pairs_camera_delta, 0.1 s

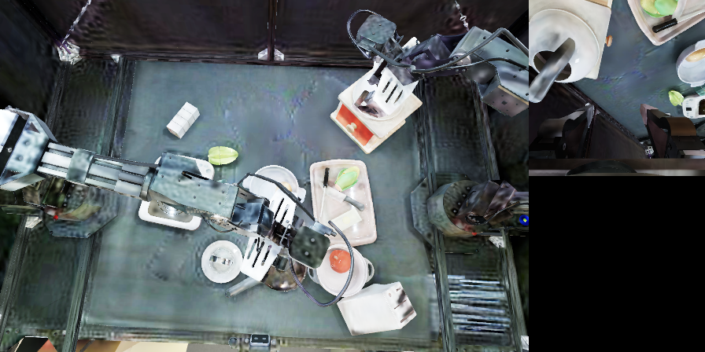R 205 -166 628, -36 1 93, -57 79 -23, 61. L 57 136 586, 51 46 72, 42 -87 26, 33. Camera 799, 1 -29 -96

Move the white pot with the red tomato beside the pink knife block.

R: position x=+0 y=+0 z=+0 | L: position x=-19 y=-21 z=+3 rotation rx=-0.4 ry=-0.2 rz=-2.4 grip=+1
